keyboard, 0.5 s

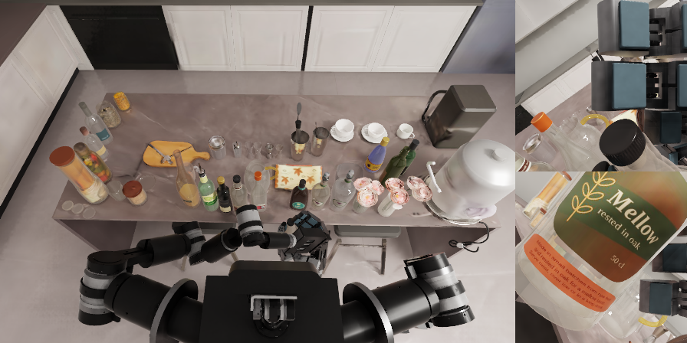R 110 1157 451, -90 26 35, -38 -7 -92, 44, tips -112 -43 143, -129 -135 126, -91 -138 130, -57 -143 123. L 105 1042 467, -40 18 90, 92 5 40, 0, tips -115 71 126, -107 108 115, -53 85 95, -32 104 89. Camera 1364, -1 83 55, 100 1 0

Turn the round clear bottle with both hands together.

R> f1 w1 q10 x3 index 1 1 0 L> a3 r1 w2 q10 index 1 -1 -1
